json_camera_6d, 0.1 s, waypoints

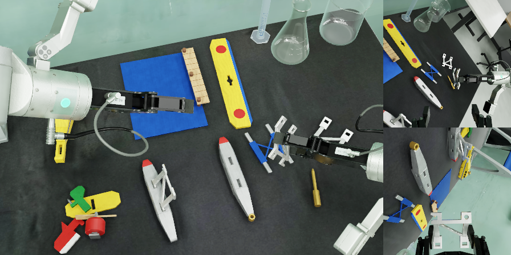R 162 28 788, -80 -16 58, -52 -30 -80, 55. L -35 -30 663, 74 6 67, 67 2 -74, 71. Camera 821, 0 -53 -85
{"right": {"position": [0.162, 0.028, 0.788], "rotation": [-0.302, 0.941, -0.154, -0.519, -0.298, -0.801], "gripper": 0.055}, "left": {"position": [-0.035, -0.030, 0.663], "rotation": [0.055, -0.998, 0.028, 0.671, 0.017, -0.741], "gripper": 0.071}}

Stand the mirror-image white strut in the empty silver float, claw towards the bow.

{"right": {"position": [0.151, 0.027, 0.780], "rotation": [-0.420, 0.888, -0.186, -0.422, -0.373, -0.826], "gripper": 0.015}, "left": {"position": [-0.007, -0.043, 0.655], "rotation": [-0.048, -0.996, 0.080, 0.638, -0.092, -0.764], "gripper": 0.071}}
